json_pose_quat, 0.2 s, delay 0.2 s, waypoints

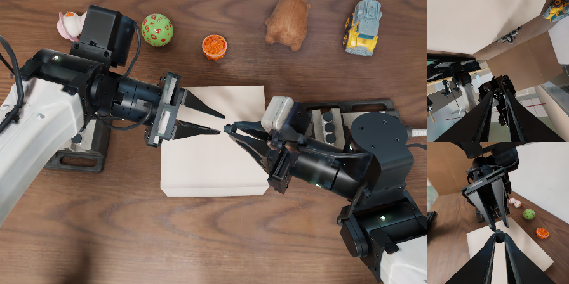R 308 -31 211, 42 87 -25, 90 -44 -3, 15. L 322 4 209, -13 -93 -35, 89 -26 37, 21. Camera 151 -2 712, 27 1 -96, 3 -100 -1
{"right": {"position": [0.308, -0.031, 0.211], "rotation": [0.335, -0.674, -0.410, -0.515], "gripper": 0.015}, "left": {"position": [0.322, 0.004, 0.209], "rotation": [0.454, 0.717, 0.403, -0.343], "gripper": 0.021}}

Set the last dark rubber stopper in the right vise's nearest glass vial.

{"right": {"position": [0.309, -0.090, 0.195], "rotation": [0.267, -0.825, -0.284, -0.409], "gripper": 0.011}, "left": {"position": [0.324, 0.058, 0.209], "rotation": [0.517, 0.795, 0.269, -0.167], "gripper": 0.027}}
